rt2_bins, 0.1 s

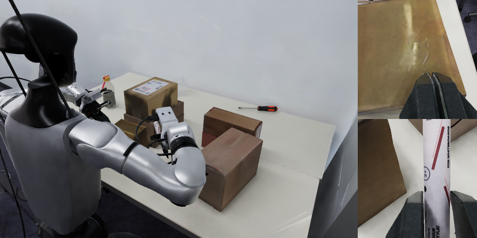R 265 -101 124, 43 69 -58, 84 -55 -2, 15. L 199 57 153, -4 -89 -46, -99 8 -7, 0. Camera -273 -499 595, 73 46 -51, 53 -85 1

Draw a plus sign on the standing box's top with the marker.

0 126 125 123 122 132 127 255 128 128 128 128 128 128 255
